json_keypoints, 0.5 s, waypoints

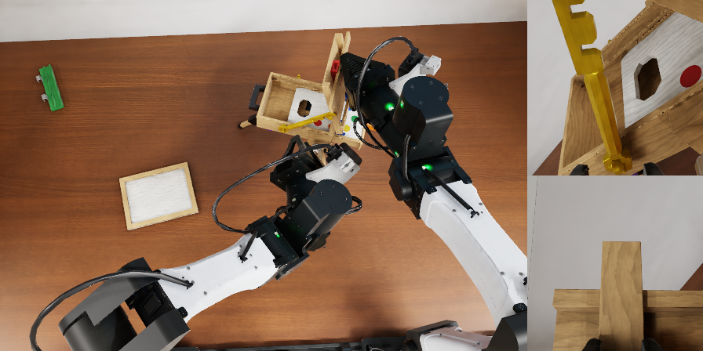R 454 -126 297, 91 37 -17, -7 -28 -96, 17. L 358 -49 195, 97 -4 -25, -22 -64 -74, 23. Camera 27 32 896, 37 -2 -93, -5 -100 0
{"right": {"points": [344.4, -170.1, 318.2, 455.3, -120.7, 315.2, 452.7, -131.3, 279.4]}, "left": {"points": [241.8, -44.3, 225.2, 353.2, -62.2, 179.2, 362.4, -34.9, 210.7]}}

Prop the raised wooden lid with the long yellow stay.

{"right": {"points": [344.4, -170.2, 318.2, 454.7, -123.2, 306.9, 453.3, -128.9, 287.7]}, "left": {"points": [217.2, -34.2, 229.7, 328.8, -54.6, 184.9, 337.8, -23.5, 214.8]}}
